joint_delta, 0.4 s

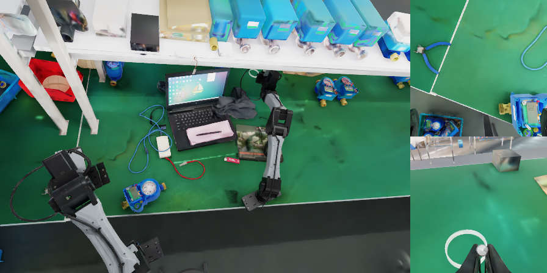R joints -31 158 130 14 0 0, 637 -693 104, 83 -50 -25, -51 -86 0, 8. L joints 13 76 99 -83 5 11, 275 358 325, 49 2 -87, 2 -100 -1, 98. Camera -47 223 1095, 36 -34 -87, -43 -89 17

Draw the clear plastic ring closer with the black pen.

R450395408367504502494
